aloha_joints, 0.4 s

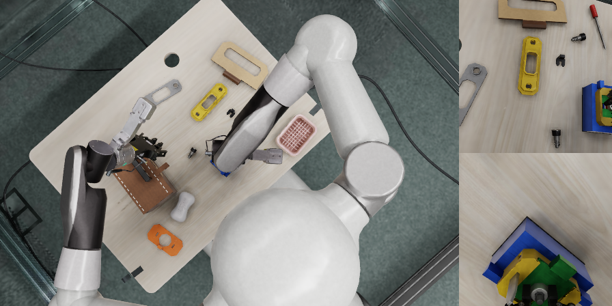R joints 76 26 -120 -108 -50 -35 54, 238 -69 73, 0 -1 -100, -71 71 0, 17. L joints -59 38 72 -89 -25 53 -58, 394 60 190, -9 -46 -89, -96 -19 20, 14. Camera 182 -22 1421, 5 -4 -100, -67 -74 0
[-1.034, 0.657, 1.261, -1.551, -0.430, 0.926, -1.018, 0.20, 1.318, 0.446, -2.094, -1.880, -0.866, -0.612, 0.947, 0.24]

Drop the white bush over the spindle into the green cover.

[-1.034, 0.657, 1.261, -1.551, -0.430, 0.926, -1.018, 0.20, 1.318, 0.445, -2.094, -1.879, -0.866, -0.612, 0.947, 0.46]
